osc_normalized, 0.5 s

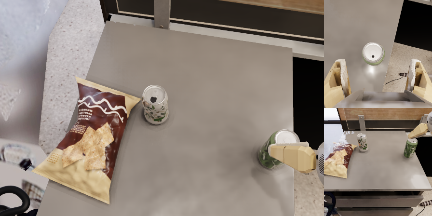R 576 -273 168, 56 11 -82, 20 -98 1, 121. Camera 319 -8 752, 46 5 -89, 13 -99 1

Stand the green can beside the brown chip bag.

[0.158, 0.076, -0.353, 0.010, -0.005, 0.000, -0.49]
